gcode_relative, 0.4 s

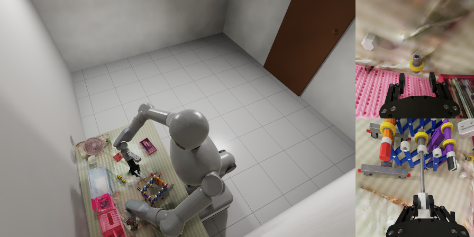R 356 -205 148, -15 75 -65, 86 43 29, 18. L 513 100 56, 23 12 -97, -47 88 0, 45. Camera 327 463 1615, -26 -56 -79, -90 43 0

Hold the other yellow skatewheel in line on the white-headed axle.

T1 G91 G1 X0.0 Y0.0 Z0.0 A0.0 B0.0 C0.0 S11.5
T2 G91 G1 X2.1 Y2.5 Z-19.7 A0.0 B0.0 C0.0 S45.9
